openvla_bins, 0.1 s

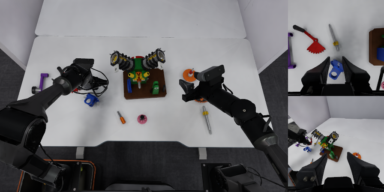R 162 -60 674, -49 -48 73, 86 -40 31, 60. L -241 -49 841, -12 10 99, 99 1 12, 35. Camera 849, 2 -39 -92

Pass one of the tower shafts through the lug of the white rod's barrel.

132 131 129 132 129 121 152 129 129 134 128 121 124 88
